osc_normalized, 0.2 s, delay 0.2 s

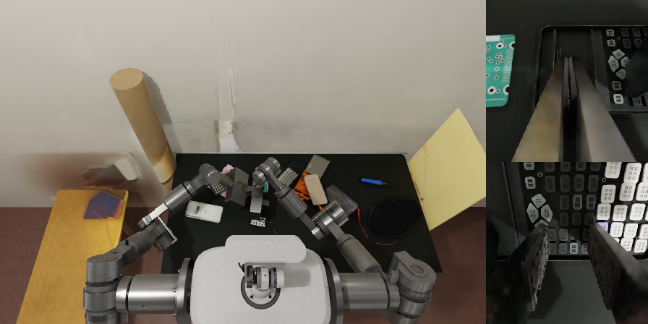R 424 -30 23, 0 0 -100, -99 14 0, 28. L 486 -38 18, -9 -71 -70, -99 13 -1, 0. Camera -118 48 1316, 53 -1 -85, -1 -100 1

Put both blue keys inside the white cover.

[0.005, 0.001, -0.022, 0.001, -0.002, 0.005, 0.15, 0.000, 0.000, 0.000, -0.004, -0.002, 0.003, 1.00]
